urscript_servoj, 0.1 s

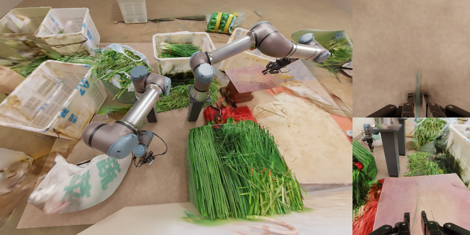R joints 8 -23 33 -52 -89 1, 226 -829 419, -9 74 -67, 99 13 1, 20. L joints 246 -9 119 -202 -85 110, -418 230 14, -5 -6 -100, -72 69 0, 17. Camera -593 19 1147, 47 -4 -88, -4 -100 3
servoj([0.1434, -0.3969, 0.5814, -0.9050, -1.5560, 0.0150]) # right
rq_move(197) # right
servoj([4.2925, -0.1516, 2.0835, -3.5321, -1.4914, 1.9210]) # left
rq_move(205) # left

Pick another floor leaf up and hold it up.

rq_move(198) # right
rq_move(238) # left
